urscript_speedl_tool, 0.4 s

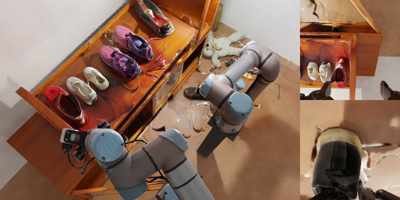R 479 1884 884, -56 83 6, -10 1 -99, 17. L -216 870 248, -38 87 31, -61 1 -79, 88. Camera 1871, 0 91 41, 100 0 0

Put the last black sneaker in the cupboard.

speedl(in_tool([-0.003, -0.003, -0.006, 0.00, 0.00, 0.00]), a=5) # right
rq_move(255) # right
speedl(in_tool([0.000, 0.000, 0.000, 0.00, 0.00, 0.00]), a=5) # left
rq_move(0) # left
